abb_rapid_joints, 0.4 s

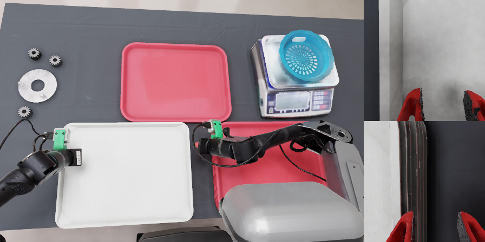R joints 16 159 -53 -46 -82 110, 345 11 97, 28 33 -90, -1 -94 -35, 24. L joints -18 95 -53 29 57 -49, 334 447 100, 30 -7 -95, -2 -100 6, 25. Camera 183 206 1010, 27 -14 -95, -7 -99 13
T_ROB_R: MoveAbsJ [16.3,158.8,-52.6,-46.3,-82.4,109.6], vmax, fine, tool0;
T_ROB_R: g_MoveTo 24.2;
T_ROB_L: MoveAbsJ [-17.7,95.2,-53.3,28.6,56.6,-49.0], vmax, fine, tool0;
T_ROB_L: g_MoveTo 24.5;

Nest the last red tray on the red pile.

T_ROB_R: MoveAbsJ [17.7,157.3,-54.8,-45.9,-80.6,107.0], vmax, fine, tool0;
T_ROB_R: g_MoveTo 25.4;
T_ROB_L: MoveAbsJ [-19.3,98.1,-55.7,26.0,57.2,-47.9], vmax, fine, tool0;
T_ROB_L: g_MoveTo 25.5;
